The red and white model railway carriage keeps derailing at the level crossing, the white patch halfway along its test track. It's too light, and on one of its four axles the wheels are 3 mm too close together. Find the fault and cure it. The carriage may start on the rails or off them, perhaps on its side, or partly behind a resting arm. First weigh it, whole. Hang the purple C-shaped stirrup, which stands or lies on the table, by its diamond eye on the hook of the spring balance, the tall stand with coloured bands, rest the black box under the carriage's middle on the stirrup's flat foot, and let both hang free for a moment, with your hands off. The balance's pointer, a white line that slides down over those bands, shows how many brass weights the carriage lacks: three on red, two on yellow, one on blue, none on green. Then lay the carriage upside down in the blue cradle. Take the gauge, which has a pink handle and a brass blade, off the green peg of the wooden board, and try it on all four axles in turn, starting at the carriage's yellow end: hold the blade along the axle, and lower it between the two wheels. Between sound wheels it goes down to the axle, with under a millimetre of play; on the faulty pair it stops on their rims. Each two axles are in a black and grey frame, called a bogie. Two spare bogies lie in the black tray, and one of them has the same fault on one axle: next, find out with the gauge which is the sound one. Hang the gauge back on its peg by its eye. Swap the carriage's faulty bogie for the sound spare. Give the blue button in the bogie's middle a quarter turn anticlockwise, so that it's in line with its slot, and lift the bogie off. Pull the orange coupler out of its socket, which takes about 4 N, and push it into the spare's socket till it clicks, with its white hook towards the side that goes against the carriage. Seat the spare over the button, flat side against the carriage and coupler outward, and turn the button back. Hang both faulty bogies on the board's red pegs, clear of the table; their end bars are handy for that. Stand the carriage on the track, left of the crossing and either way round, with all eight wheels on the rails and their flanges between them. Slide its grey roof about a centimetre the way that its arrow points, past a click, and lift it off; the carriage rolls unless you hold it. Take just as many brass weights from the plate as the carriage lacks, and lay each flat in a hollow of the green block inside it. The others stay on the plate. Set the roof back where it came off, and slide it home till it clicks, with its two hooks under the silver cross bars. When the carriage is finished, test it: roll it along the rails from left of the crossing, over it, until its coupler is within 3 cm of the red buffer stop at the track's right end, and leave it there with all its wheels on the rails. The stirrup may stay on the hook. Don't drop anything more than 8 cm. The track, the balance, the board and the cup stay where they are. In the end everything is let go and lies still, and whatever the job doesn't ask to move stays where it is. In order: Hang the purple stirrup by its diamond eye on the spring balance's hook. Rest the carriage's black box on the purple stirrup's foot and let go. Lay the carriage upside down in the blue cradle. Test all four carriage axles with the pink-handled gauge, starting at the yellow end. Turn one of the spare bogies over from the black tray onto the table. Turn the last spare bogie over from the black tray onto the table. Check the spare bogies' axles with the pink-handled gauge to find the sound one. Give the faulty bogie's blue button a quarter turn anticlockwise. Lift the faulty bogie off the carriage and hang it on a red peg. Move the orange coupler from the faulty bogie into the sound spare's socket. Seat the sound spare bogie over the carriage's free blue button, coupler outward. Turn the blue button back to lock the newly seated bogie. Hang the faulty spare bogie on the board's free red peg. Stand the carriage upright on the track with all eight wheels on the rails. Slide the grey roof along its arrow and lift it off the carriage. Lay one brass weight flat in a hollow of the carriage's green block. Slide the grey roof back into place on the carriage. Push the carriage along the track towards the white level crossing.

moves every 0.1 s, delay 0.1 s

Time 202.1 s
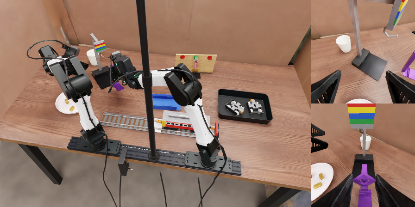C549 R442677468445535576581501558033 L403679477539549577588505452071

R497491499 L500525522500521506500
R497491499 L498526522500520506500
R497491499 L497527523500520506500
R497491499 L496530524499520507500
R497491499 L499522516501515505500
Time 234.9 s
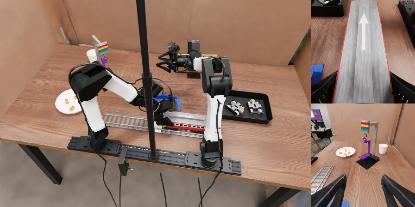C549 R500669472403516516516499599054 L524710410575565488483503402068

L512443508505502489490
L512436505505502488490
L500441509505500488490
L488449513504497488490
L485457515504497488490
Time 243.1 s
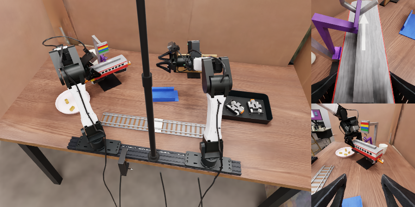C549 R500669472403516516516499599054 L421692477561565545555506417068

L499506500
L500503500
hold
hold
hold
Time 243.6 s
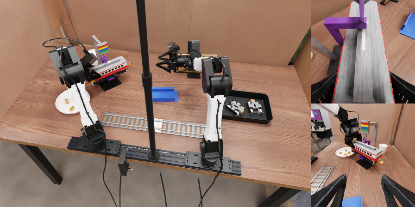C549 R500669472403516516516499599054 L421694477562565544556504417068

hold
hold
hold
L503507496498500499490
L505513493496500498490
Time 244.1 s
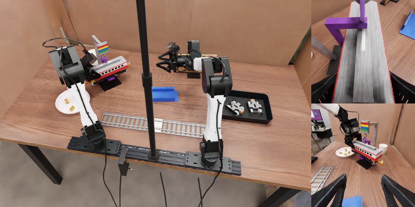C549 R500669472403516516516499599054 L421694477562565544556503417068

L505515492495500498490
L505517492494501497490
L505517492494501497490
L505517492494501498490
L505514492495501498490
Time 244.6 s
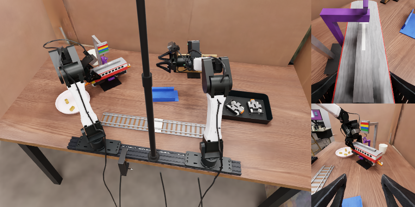C549 R500669472403516516516499599054 L421697477563565543556500417068

L505513492495500498490
L506511494500501500490
L506510496504501503490
L506512494503501503490
L506514489498500503490
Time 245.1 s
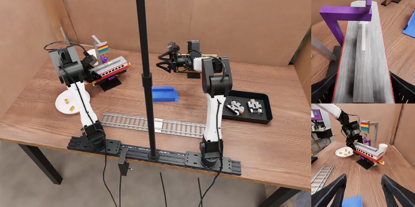C549 R500669472403516516516499599054 L421698479564562546556505417068

L502515490496500503490
L499515493495499504490
L499515493494499504522
L500515493494500504522
L499515493494499504519
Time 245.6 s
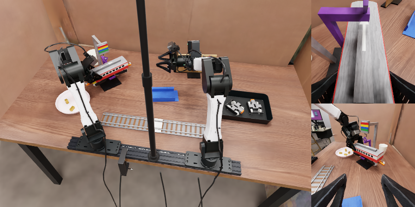C549 R500669472403516516516499599054 L422697480565559548555506417089

L497517493494499506500
L496518492493499506500
L496518492493499507500
L487512486493498508500
L477504480493498508500
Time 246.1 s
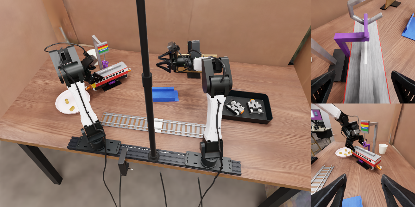C549 R500669472403516516516499599054 L422697479565559547555505417089

L472493478496499508500
L465481482501500509500
L469478486504501509500
L473479488504502509500
L483487493504502507500
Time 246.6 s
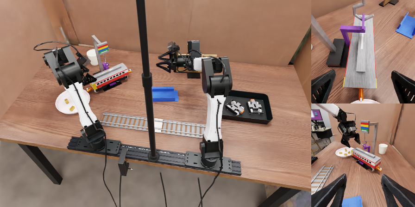C549 R500669472403516516516499599054 L413693471564562544557499418089

L490494498504502506500
L496498499502502505500
L496498499501501504500
L496498499501501504500
L496499499501501504500
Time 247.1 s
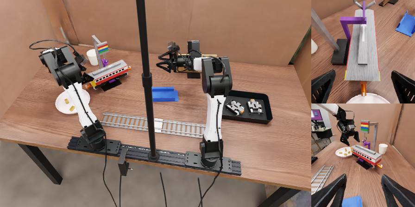C549 R500669472403516516516499599054 L412692471564562545557502418089

L496499499500501504500
L496499498500501504500
L496499498500501504500
L497501497499500503500
L497500498
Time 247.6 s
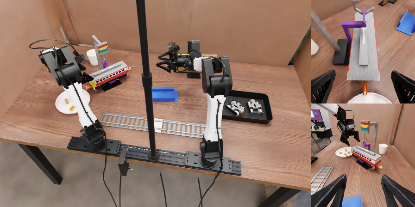C549 R500669472403516516516499599054 L411691471563563545555504417089

L498500499
L499499499
L499498499
hold
hold
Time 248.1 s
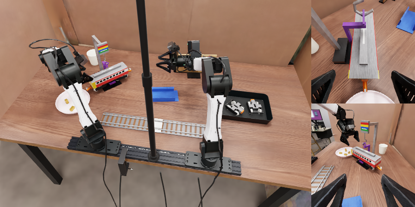C549 R500669472403516516516499599054 L411691470562565545556504417089

hold
hold
hold
hold
hold
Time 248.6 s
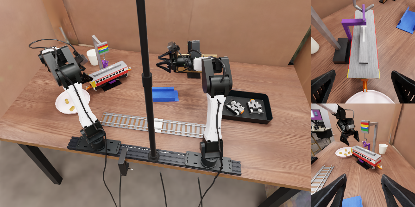C549 R500669472403516516516499599054 L411691470562565545556504417089

hold
hold
hold
hold
hold
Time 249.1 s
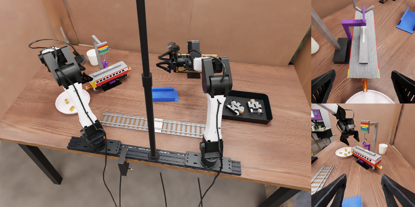C549 R500669472403516516516499599054 L411691470562565545556504417089

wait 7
L507514501497501499500
L514527501494501498500
L516531499493501498500
L521536499492501496500
L521536502493501496500
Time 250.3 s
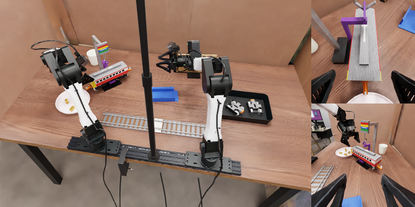C549 R500669472403516516516499599054 L413695472561565545556504417089

L517532501492501496500
L517531500492501496500
L516529501494501497500
L517529500494501497500
L515527497493501496500
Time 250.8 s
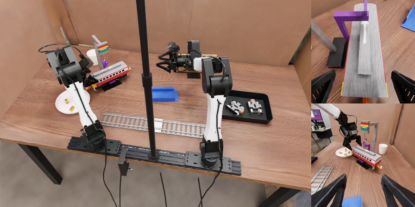C549 R500669472403516516516499599054 L416700475562564544556503417089

L513523498495501497500
L512519501497501497500
L513517502497501497500
L513514502498502497500
L514512502499502497500
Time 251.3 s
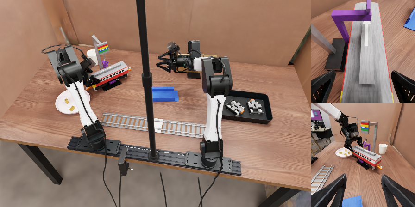C549 R500669472403516516516499599054 L418701477562564546556504418089

L512513501498502497500
L512514498497501496500
L511514496496501496500
L510514496496502497500
L510514496497502497500
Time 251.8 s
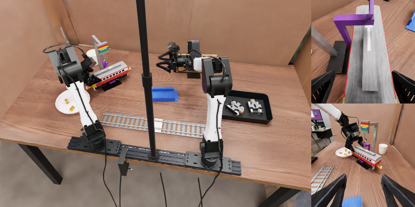C549 R500669472403516516516499599054 L418701478562563547557505418089

L510514496497502497500
L509513496497502497500
L505510497498501498500
L502505499
hold
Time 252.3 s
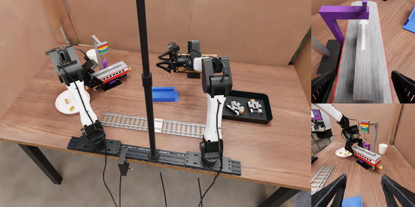C549 R500669472403516516516499599054 L421704477564563544555501417089

hold
hold
L500501500499500500460
L500500500499500500460
L500500500500500501460
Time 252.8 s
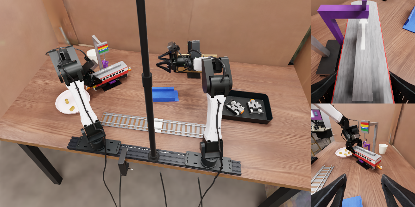C549 R500669472403516516516499599054 L421705477565562544556501417068

L500499500500500501460
L500499500500500501460
hold
L498485503503500503490
L496470507506500505490
L497466507506500505490
L497462508507500505490
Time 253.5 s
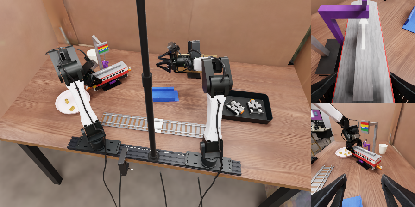C549 R500669472403516516516499599054 L421703477564563544556501417068

L499467506505500504490
L500474504503500503490
L500478503502500502490
L500478503503500502490
L500478505504500502490
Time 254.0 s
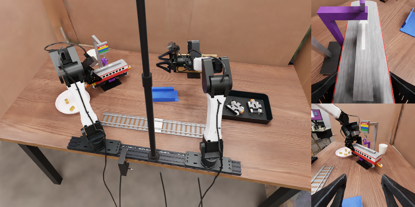C549 R500669472403516516516499599054 L421699476563565542556499417068

L500478506505500502490
L499478506506500502490
L499478506506500502490
L499479506506501502490
L499479506506501502490
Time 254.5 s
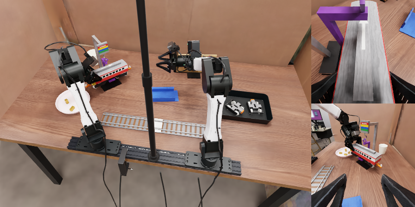C549 R500669472403516516516499599054 L421699476563566542556499417068

L499481506506501502490
L500487504505501501490
L501489504504501499490
L501490503504501498490
L501490504504500498490
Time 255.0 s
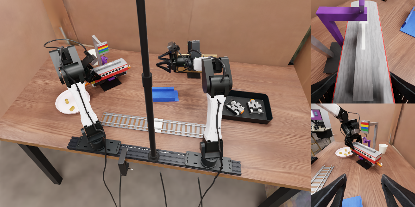C549 R500669472403516516516499599054 L421696477561567542556501417068

L501491503504500498490
L501491503504500498490
L501493503503500498490
L501495503
L500498502
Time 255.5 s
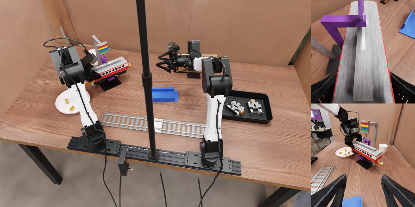C549 R500669472403516516516499599054 L421694477562565544556503417068

hold
hold
hold
hold
R503506499499500494480 L506499493501500498490
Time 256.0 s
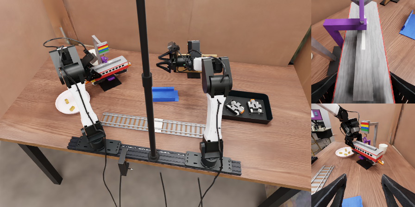C549 R500669472403516516516499599054 L421694478562565544556504417068

R505511497499500488480 L512497486502500497490
R503511495506497482490 L517499478500501496490
R500511494513493479500 L520505472497501495490
R501515494516492476500 L522509469496501496490
R504522496515491475500 L525510466496500496490
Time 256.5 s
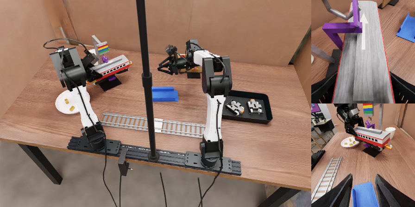C549 R501675465408539509513510599035 L425691472562562547555507417068

R508527497512493474500 L528509462496500497490
R511530498510493474500 L530510459495500497490
R508523501508495481500 L523512469494500497490
R508523501506495481500 L519513474494500497490
R509525497503495479500 L517514475494500497490
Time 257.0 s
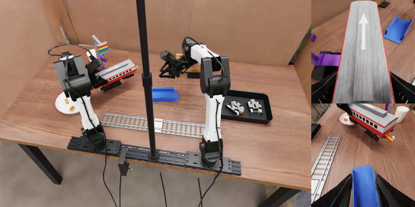C549 R504683460422562506508500600035 L434690461563561548555509417068

R510527494501495476500 L512515479493500498490
R511529494501495474500 L505515487493499500490
R513529495501496473500 L502516491493499500490
R514530495501496473500 L502516491492499500490
R515533491499496474500 L502516491493499500490
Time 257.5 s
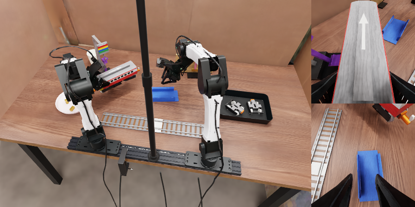C549 R507692455445583501501499600035 L436690459563562548555508417068

R515534489497497476500 L502515492493500500490
R514533489496498479500 L502515491493500500490
R511535491496499482500 L502515492493500500490
R509536492496499484500 L502514493494500500490
R507534493496500487500 L502512494495500499490
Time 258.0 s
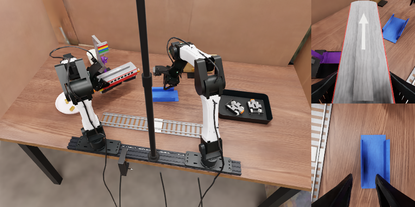C549 R510699452465594501497498600035 L436691458562563547555507417068

R506529495497500489500 L502509496496500499490
R506524496497500492500 L501506498
R504522497497501494500 L501504499
R502522497496501496500 L501502499
R501523496496501497500 L500501500
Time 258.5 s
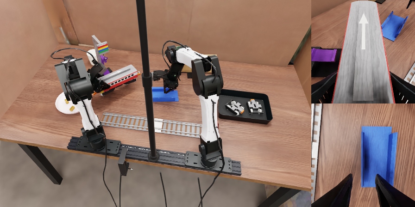C549 R511705452474597502496497600035 L436693456562564544555504417068

R500523496496500497500
R500521496496500498500
R500518496496500498500
R501516495496501498500
R502515495496501498500
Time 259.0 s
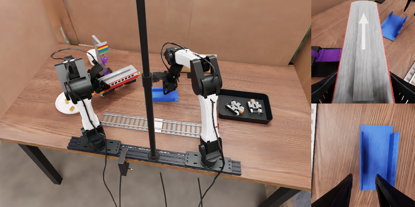C549 R510707453475597502495496600035 L436694456562565544555503417068

R502515494496501498500
R502514495496501498500
R501512496496500499500
R501507498
R500503498
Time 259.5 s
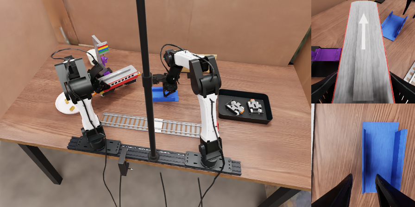C549 R511711451476597499496500600035 L436694456562565544555503417068

hold
hold
hold
hold
hold
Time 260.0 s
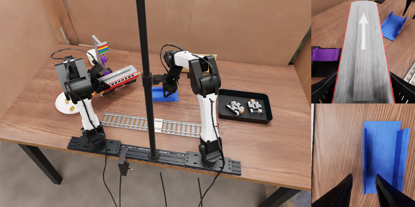C549 R511711451476597499496500600035 L436694456562565544555503417068

hold
hold
hold
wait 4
R497507500
R495515500
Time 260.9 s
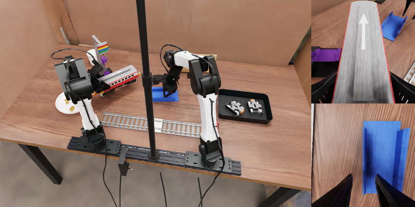C549 R511712451476597499496500600035 L437694456563564544555503417068

R493522501
R491526500
R492524499
R493519499
R495514501
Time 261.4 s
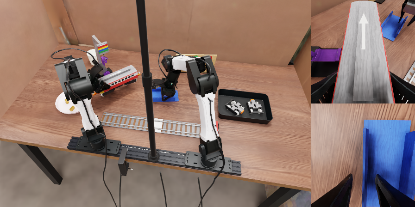C549 R509720451476597499495500600035 L437694456563564544555503417068

R496512501
R497509501
R498507500
R498504501
R498503501
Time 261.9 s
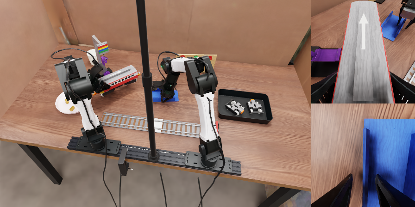C549 R508722451476597499495500600035 L437694456563564544555503417068

R498503502500502500466
R498503502500502500466
R498503501500501500487
R499503500499501500493
R499503500499500500493
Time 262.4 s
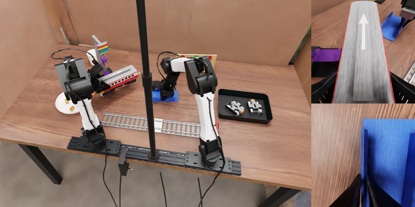C549 R508722451476597499496500600008 L437694456563564544555503417068

R499503500499500500493
R499494497501501501493
R499485495503502501493
R500486487503503501493
R500487481502504501493
R501488477501505501493
R502488478501506501493
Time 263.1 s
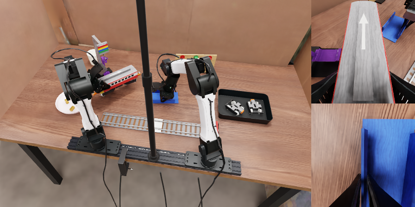C549 R507722447475597501499499600008 L437694456563564544555503417068

R503489479501506501493
R503490481502505500493
R503492484502505500493
R503494486502504500493
R503494491501503500493
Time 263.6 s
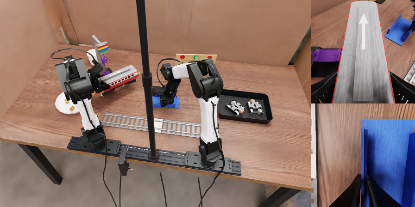C549 R508722440474597502505499600008 L437694456563564544555503417068

R504494494
R504499494499501499493
R504503493498501498493
R504503493498501498527
R504502493498501498527
R504501494498501499519
